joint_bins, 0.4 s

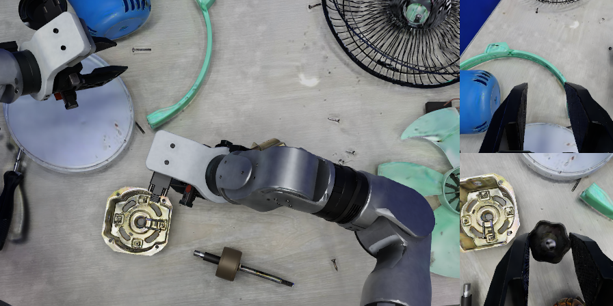R joints -62 -30 41 -16 72 77 -12, 259 38 97, 25 55 -80, 92 -39 2, 30. L joints -75 54 -49 35 -39 20 -64, 394 98 177, 31 -75 -59, -94 -34 -6, 29. Camera 134 -21 848, 19 -2 -98, -9 -100 0

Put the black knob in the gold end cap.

117 158 155 143 127 125 123 0 128 128 128 128 128 128 128 93
